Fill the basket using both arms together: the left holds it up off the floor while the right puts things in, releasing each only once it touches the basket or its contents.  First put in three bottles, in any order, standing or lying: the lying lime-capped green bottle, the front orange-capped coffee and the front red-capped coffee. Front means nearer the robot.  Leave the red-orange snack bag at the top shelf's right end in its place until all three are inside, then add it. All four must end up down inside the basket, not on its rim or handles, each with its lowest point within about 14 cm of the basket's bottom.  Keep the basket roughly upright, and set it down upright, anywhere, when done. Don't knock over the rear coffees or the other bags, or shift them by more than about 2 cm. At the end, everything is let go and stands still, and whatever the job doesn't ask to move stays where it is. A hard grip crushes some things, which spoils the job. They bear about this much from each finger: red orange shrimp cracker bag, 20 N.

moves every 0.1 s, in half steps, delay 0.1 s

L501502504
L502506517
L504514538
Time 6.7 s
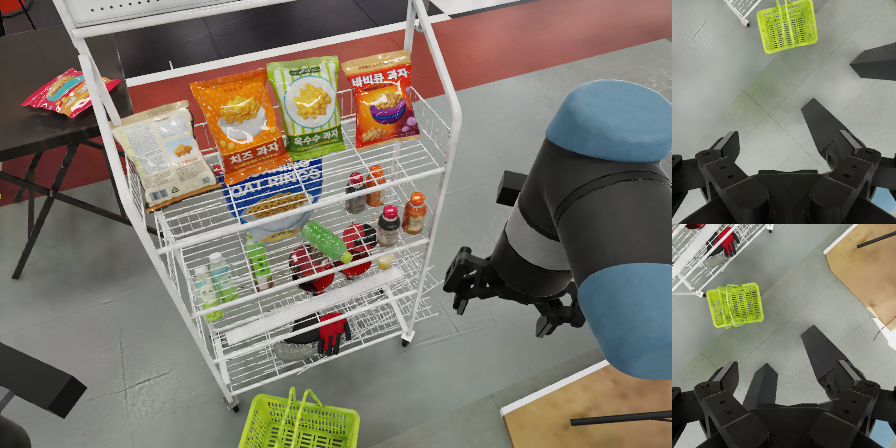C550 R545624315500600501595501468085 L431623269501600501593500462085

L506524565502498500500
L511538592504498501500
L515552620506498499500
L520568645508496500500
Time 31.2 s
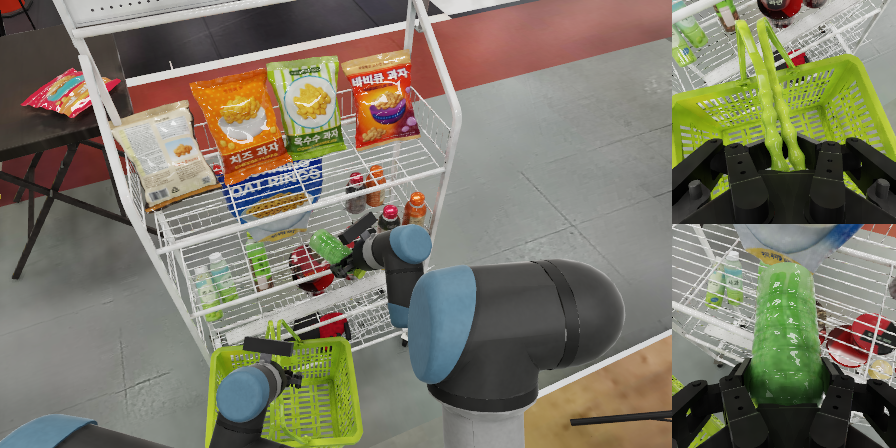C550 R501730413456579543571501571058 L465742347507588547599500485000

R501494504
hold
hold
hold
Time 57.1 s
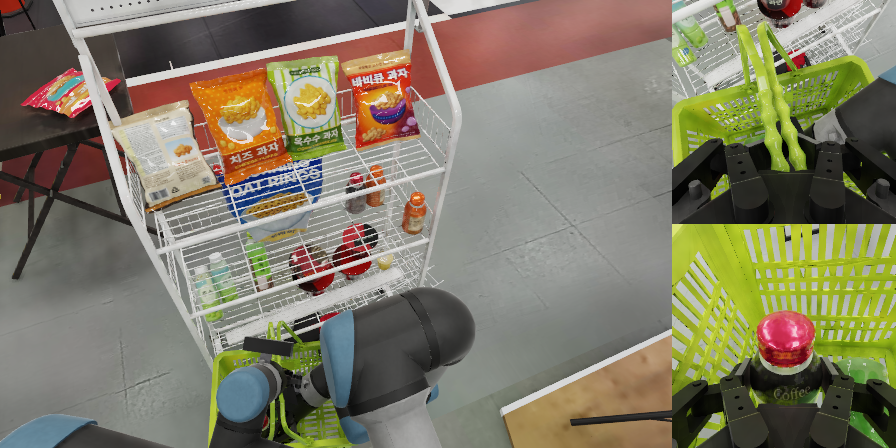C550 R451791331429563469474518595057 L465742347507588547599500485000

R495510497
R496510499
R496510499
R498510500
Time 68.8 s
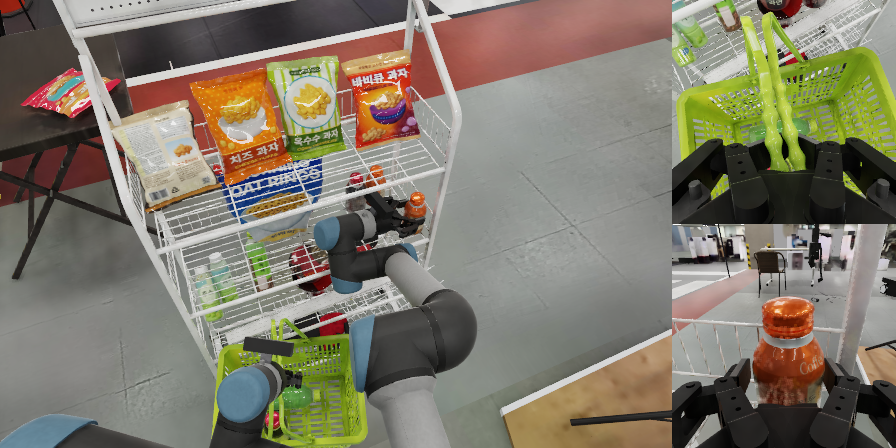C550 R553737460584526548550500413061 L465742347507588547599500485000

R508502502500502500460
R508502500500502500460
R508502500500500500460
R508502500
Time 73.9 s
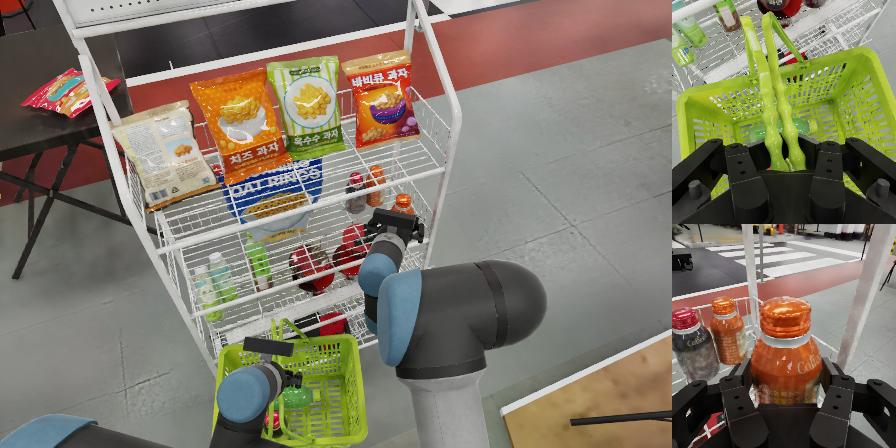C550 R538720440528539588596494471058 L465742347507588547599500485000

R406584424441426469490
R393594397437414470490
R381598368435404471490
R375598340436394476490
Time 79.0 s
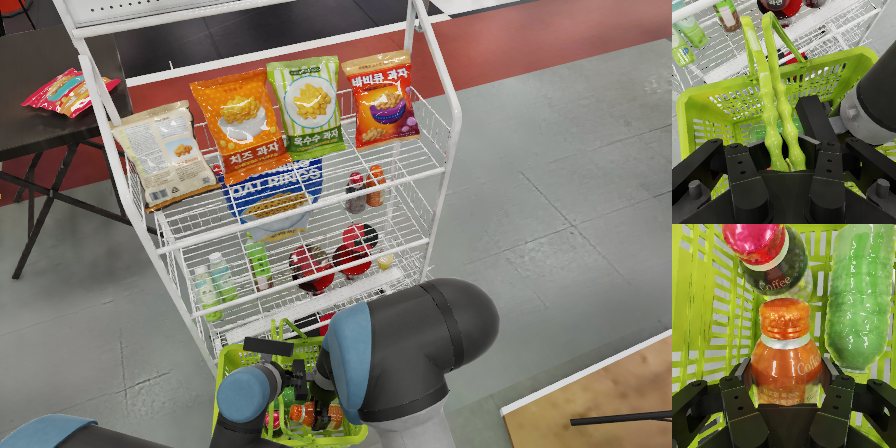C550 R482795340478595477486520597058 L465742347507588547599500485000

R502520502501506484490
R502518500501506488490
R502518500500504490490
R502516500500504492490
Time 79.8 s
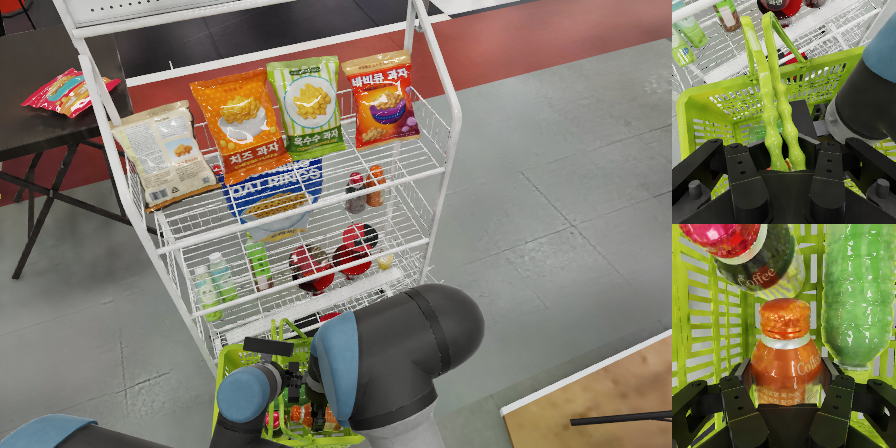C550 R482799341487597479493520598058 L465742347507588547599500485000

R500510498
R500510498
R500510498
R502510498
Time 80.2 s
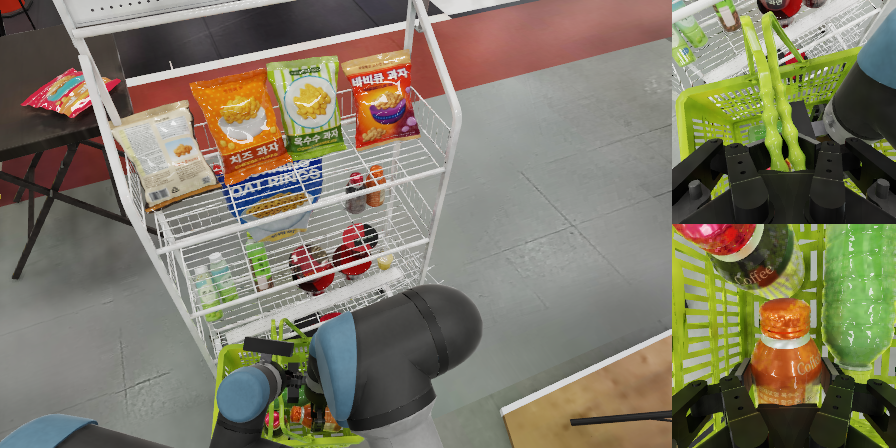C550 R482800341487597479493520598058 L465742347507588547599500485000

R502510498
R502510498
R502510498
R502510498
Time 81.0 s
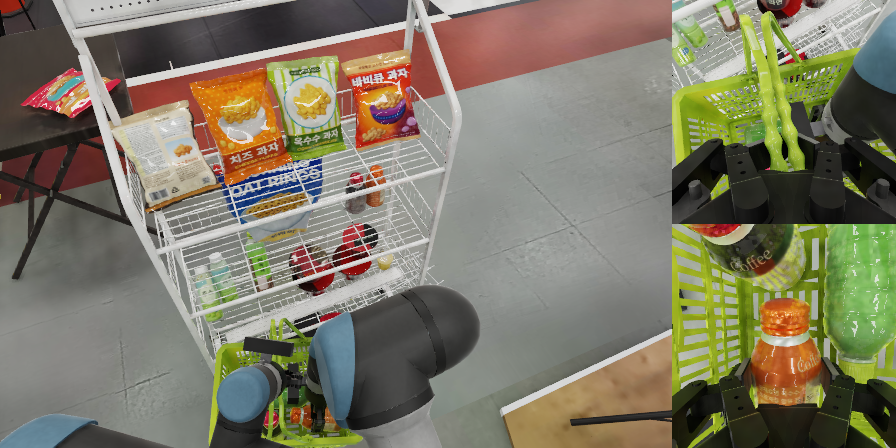C550 R482802341487597479493520598058 L465742347507588547599500485000

R502506498500500500517
R502504498500500500517
R502504498498500500517
R503504497498500500515
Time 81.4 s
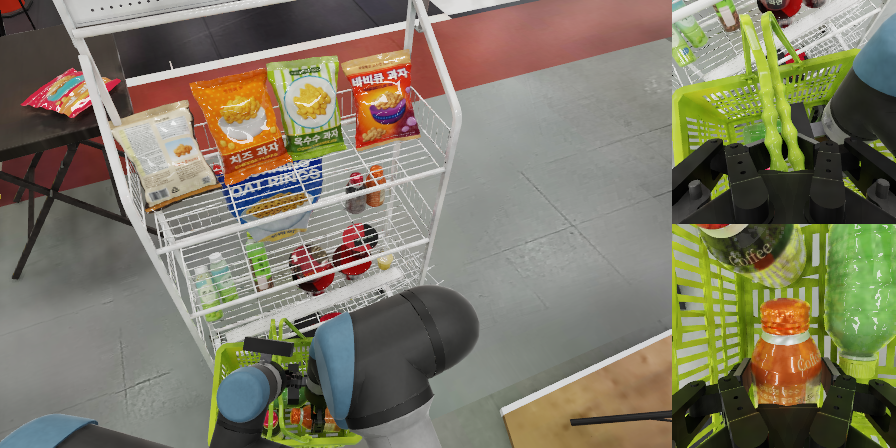C550 R482802341487597479493520598067 L465742347507588547599500485000

R503502497
hold
hold
hold
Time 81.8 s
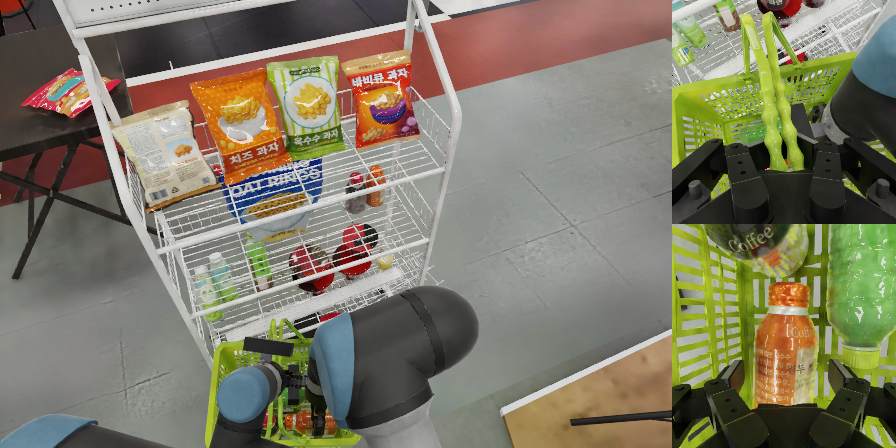C550 R482803341487597479493521598075 L465742347507588547599500485000

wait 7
R501478506503504507500
R507422522507510526500
R519348537512518550500
R531280548520522570500
R539246547526524577500
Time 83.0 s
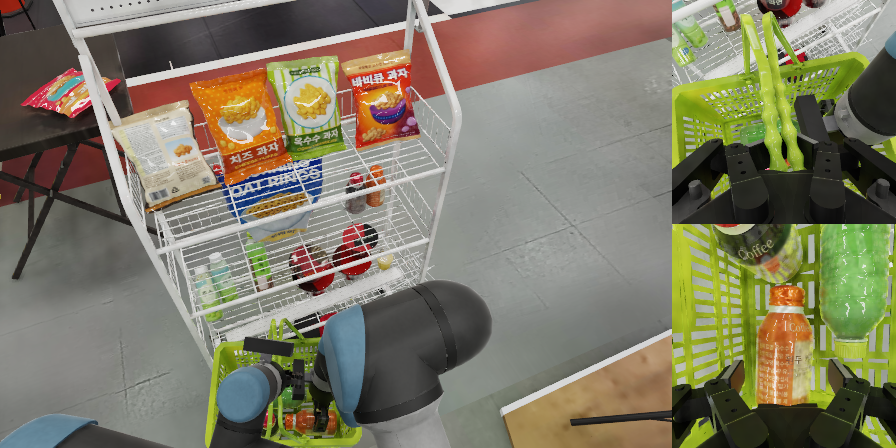C550 R483795343478596481495519598075 L465742347507588547599500485000

R534294534524518560500
R530330523520514547500
R520392512514508530500
R513434507508504518500
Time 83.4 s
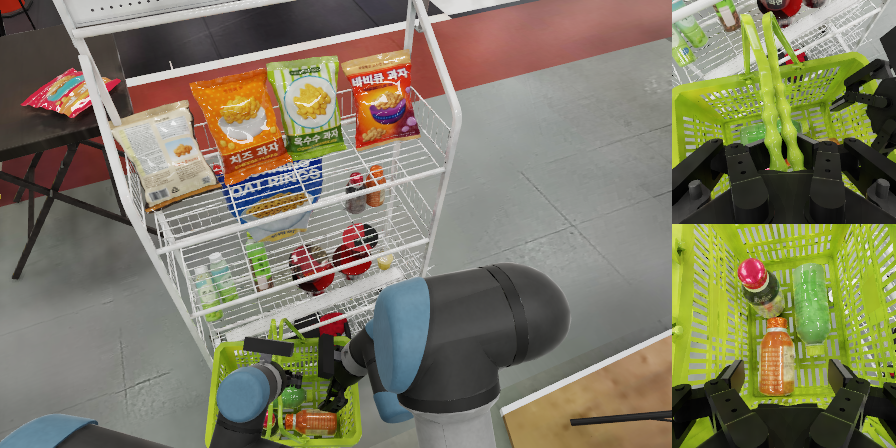C550 R487769347452587492500509600075 L465742347507588547599500485000

R507464506506502510500
R503480503503502505500
R502490502
R500494502
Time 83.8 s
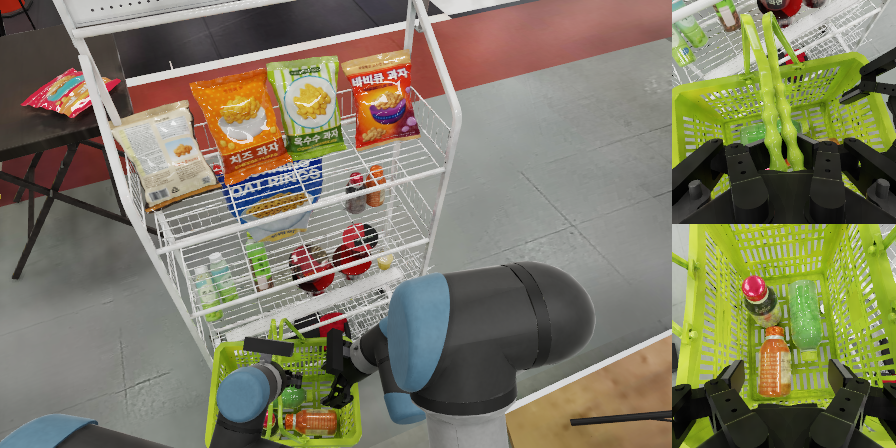C550 R489764348447584495501506600075 L465742347507588547599500485000

R500496502
hold
hold
R502494511502502500500
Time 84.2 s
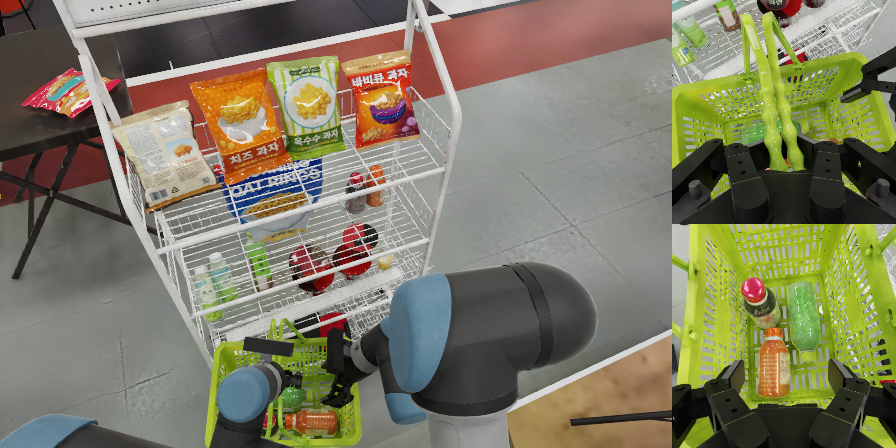C550 R489763348446584496501506600075 L465742347507588547599500485000

R506480538504510499500
R513454581508520500500
R525418630512536501500
R540378683516550503500
R558334723521564507500
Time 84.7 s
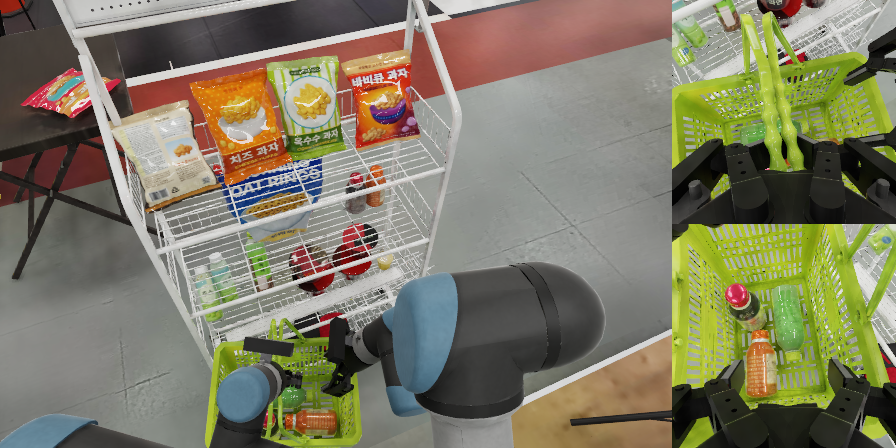C550 R490758356446584502509503600075 L465742347507588547599500485000

R552360685517552506500
R566326703520560511500
R552368648515544507500
R570324675518556512500
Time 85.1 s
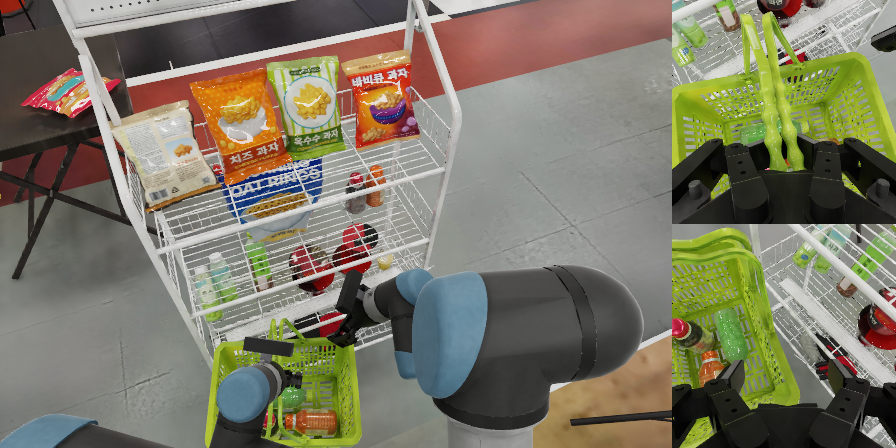C550 R496740380447582521532496595075 L465742347507588547599500485000

R592276696523566517500
R580308661519556514500
R601262674524564522500
R577320625519546516500
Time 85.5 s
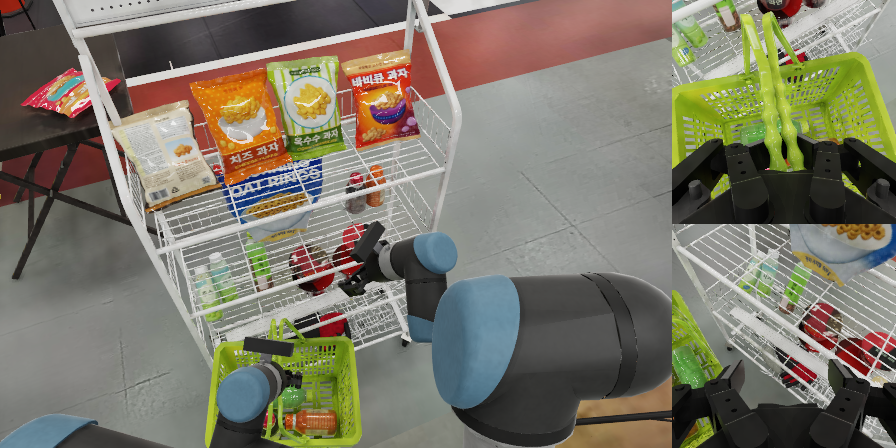C550 R505718401450576540554492584075 L465742347507588547599500485000

R597274636524554524500
R574326600519540518500
R595278609522550523500
R575328580517538518500
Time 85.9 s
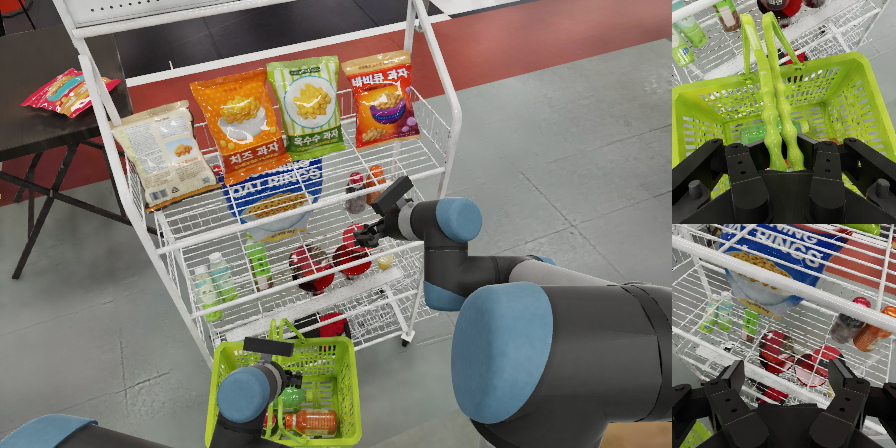C550 R516694416454568557571491570075 L465742347507588547599500485000

R592286585522546523500
R605256580525548528500
R586298564522538523500
R590284554523540527500
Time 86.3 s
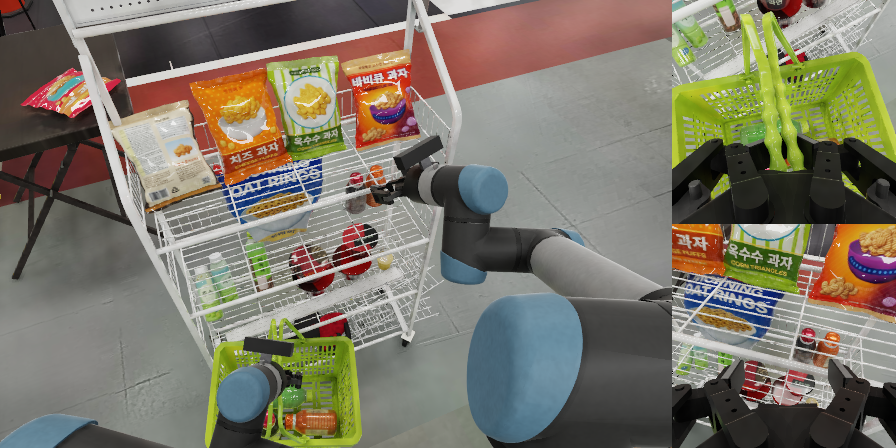C550 R526669426459559570584493554075 L465742347507588547599500485000

R587292543523536527500
R581306534521534525500
R564342524518526520500
R544390516512518513500
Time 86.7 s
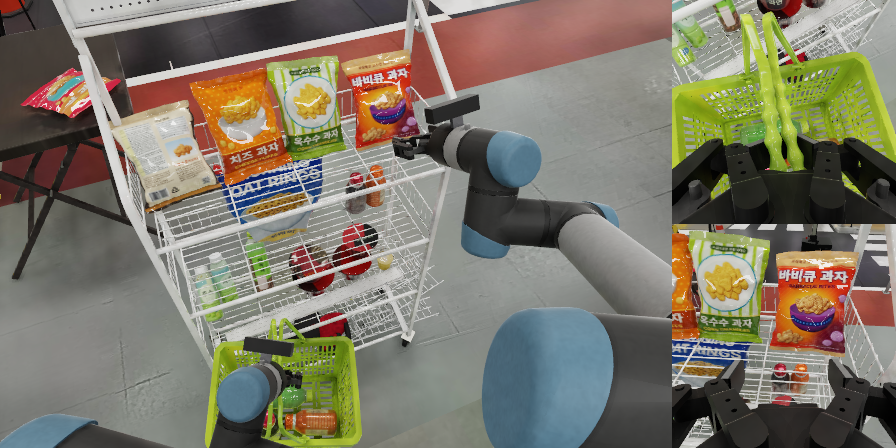C550 R537645432465548581591498540075 L465742347507588547599500485000

R527432510507510508500
R515464505503506503500
R507482504
R505490503
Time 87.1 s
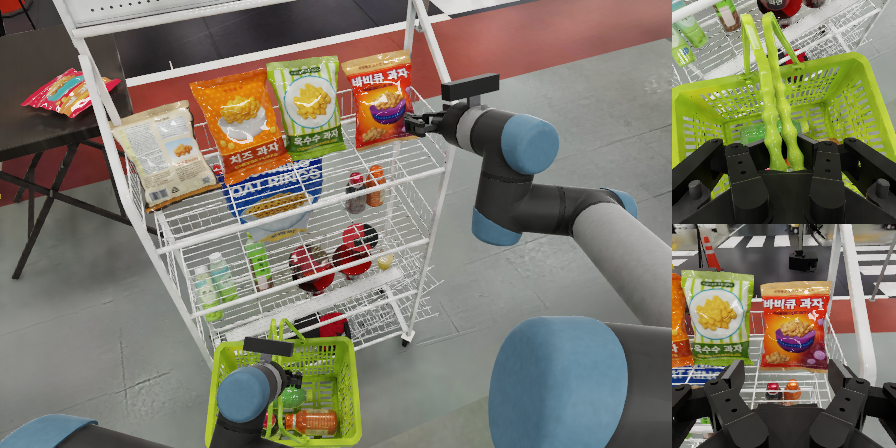C550 R541635433468543584594501535075 L465742347507588547599500485000

R503494503
R502496502
hold
hold
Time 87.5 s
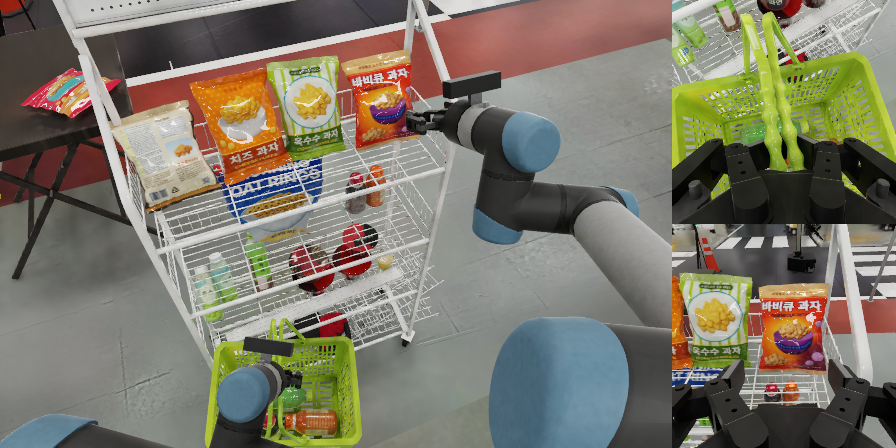C550 R541634433468543585594501535075 L465742347507588547599500485000

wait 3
R496500507
R491498533
R479494567502500500500
R464492609504502501500
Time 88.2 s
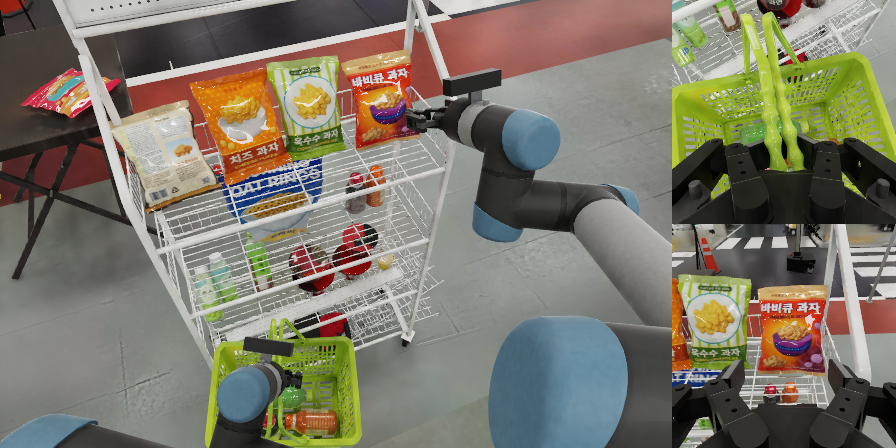C550 R541633435469543585594501534075 L465742347507588547599500485000

R448492644506502501500
R430496671508504502500
R413502686508504502500
R398510687508504502500
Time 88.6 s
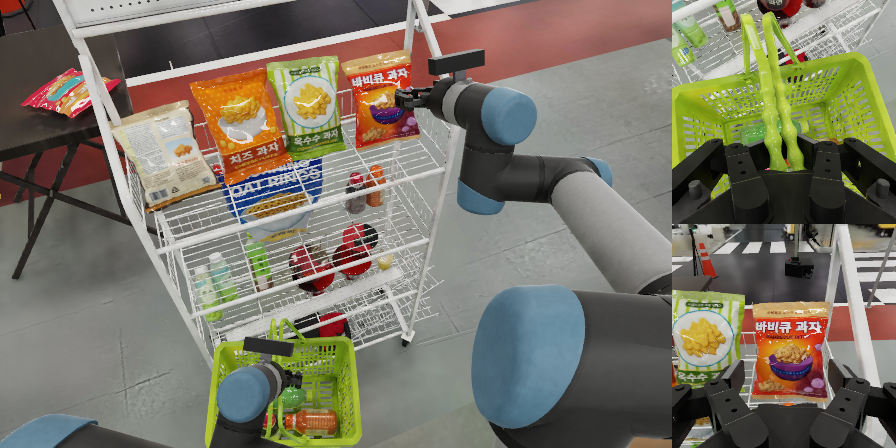C550 R536631450470541586594500533075 L465742347507588547599500485000

R390518679508504502500
R386526659507504504500
R391532634507504504500
R403532606507502504500
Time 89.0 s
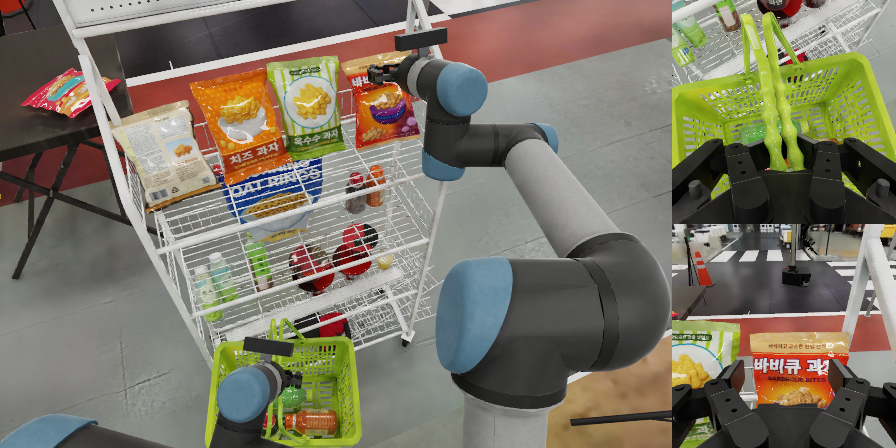C550 R524632472471537588595500531075 L465742347507588547599500485000

R424530576
R447524546
R466518525
R481514512
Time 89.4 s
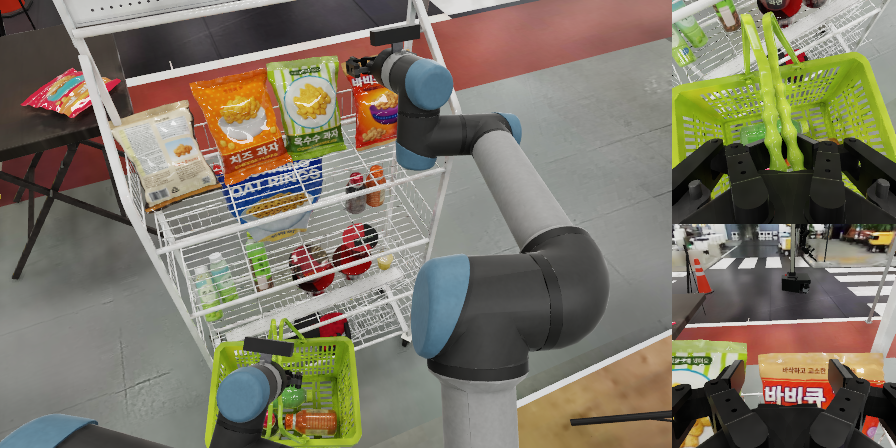C550 R515634482471534590595500531075 L465742347507588547599500485000

R489512506
R491512504
R493510503
R494510501
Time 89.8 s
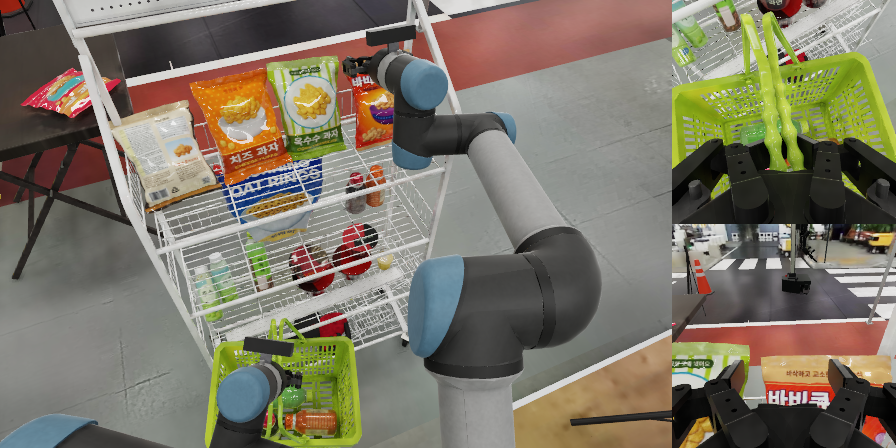C550 R514635484471534590595500531075 L465742347507588547599500485000

R496508501
R498504500
hold
hold
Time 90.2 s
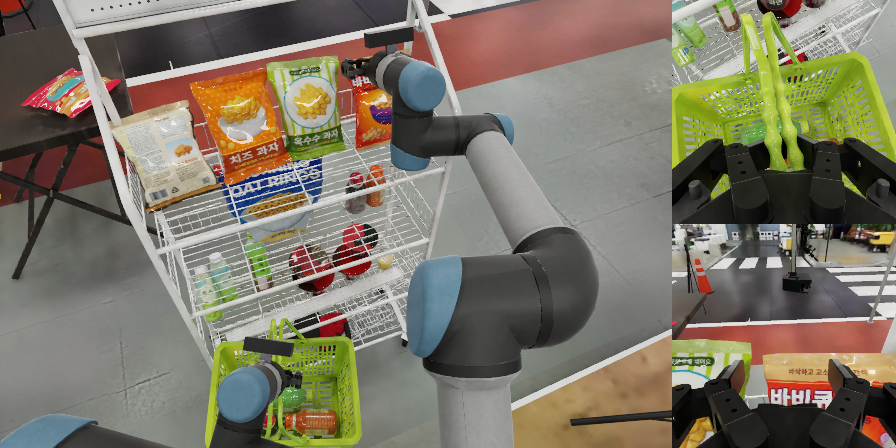C550 R513636484471534589595500531075 L465742347507588547599500485000

hold
hold
R498500510500502500489
R493502521500502500489
R489504530500502500467
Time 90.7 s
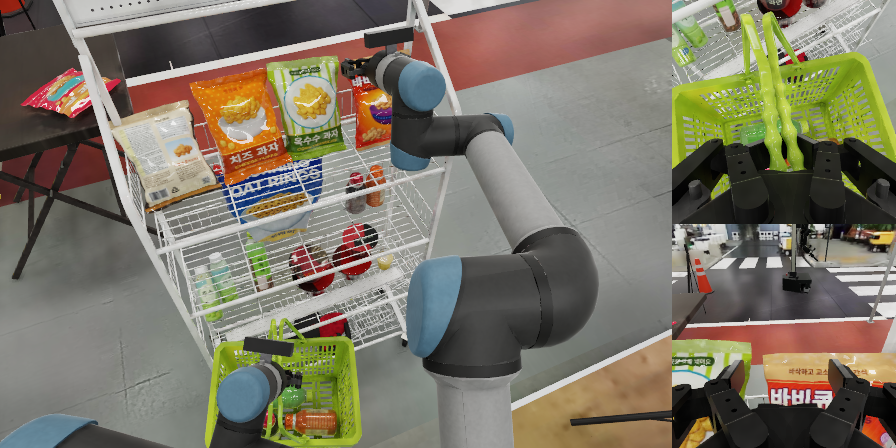C550 R513636484471534589595500531075 L465742347507588547599500485000

R486506538500500500467
R483508541500500500475
R482508543500500500460
R482510543500500500467
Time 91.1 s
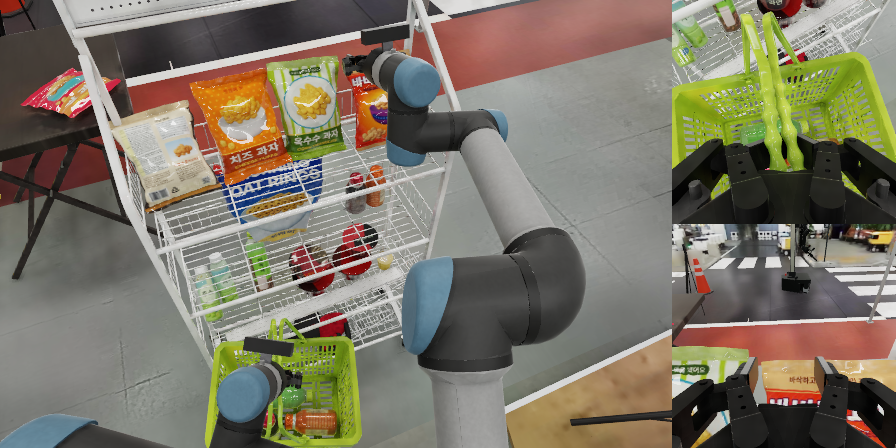C550 R511637488472534590595500530046 L465742347507588547599500485000

R483510541500500500477
R483514539500500500471
R485516540500500500483
R487520532500500500493
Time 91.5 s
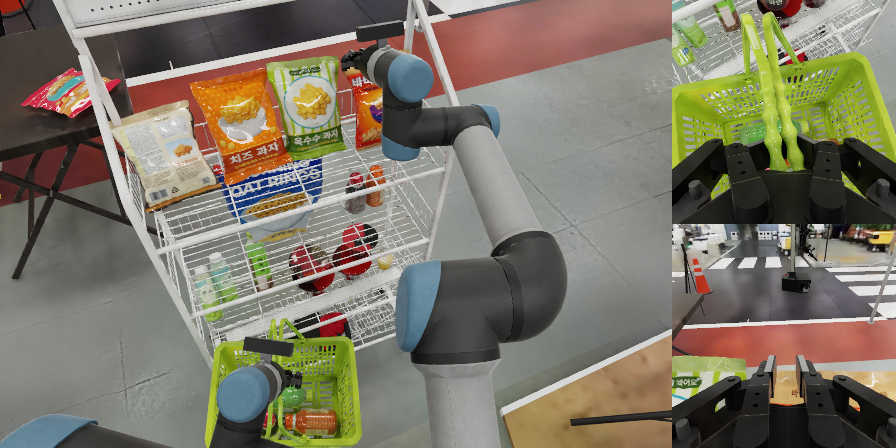C550 R509638493472534590595500530019 L465742347507588547599500485000

R490522527500500500494
R491522521
R493520515
R496516499494498499500
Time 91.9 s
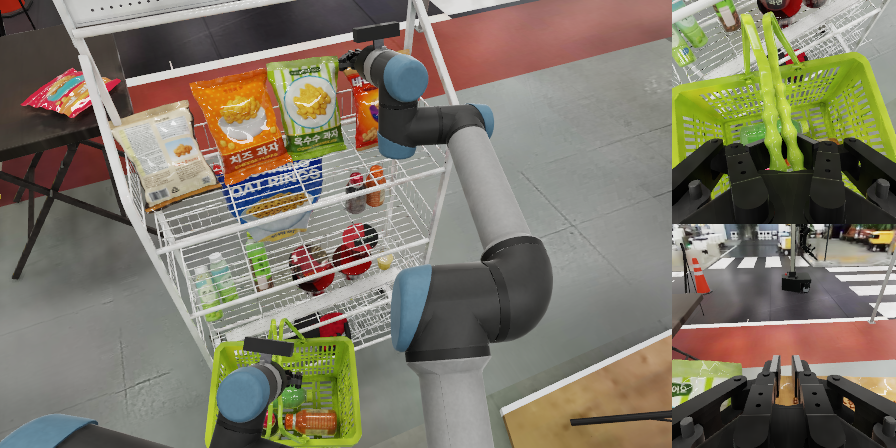C550 R508640497472534589595500530012 L465742347507588547599500485000

R499512484491494496500
R501510469485490495500
R501508459483486494500
R503504456481486492500
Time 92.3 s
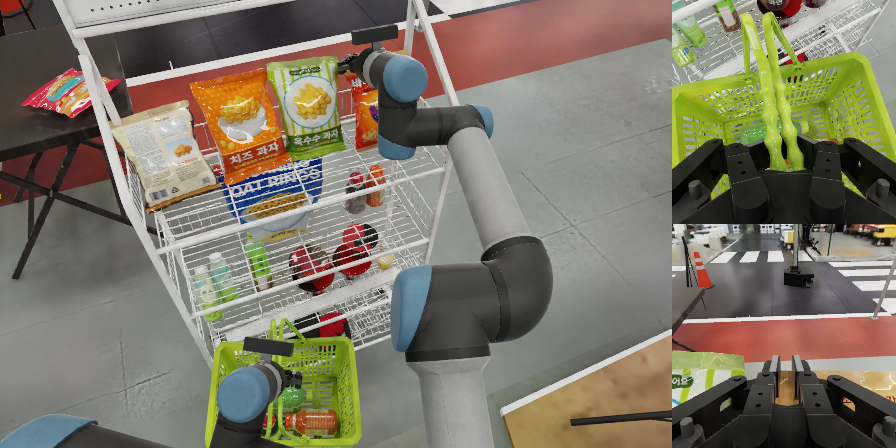C550 R507643496470538588595500532012 L465742347507588547599500485000

R504506454481482492500
R504506452481480492500
R505508450481478492500
R505508460485482493500
